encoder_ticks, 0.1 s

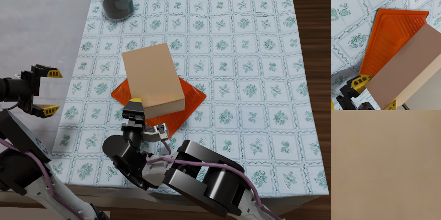R joints 65 136 74 50 70 102, 353 167 103, 99 -9 -7, -7 3 -100, 76. L joints 41 116 106 -85 44 -26, 355 388 190, 41 -57 -71, 79 -16 59, 80. Camera -29 20 842, 46 8 -89, 6 -100 -6
2790,3592,2895,2616,2844,3212,76,2519,3373,3254,1082,2554,1757,80

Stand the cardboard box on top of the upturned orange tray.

2789,3603,2895,2603,2856,3234,36,2519,3373,3255,1083,2554,1757,80
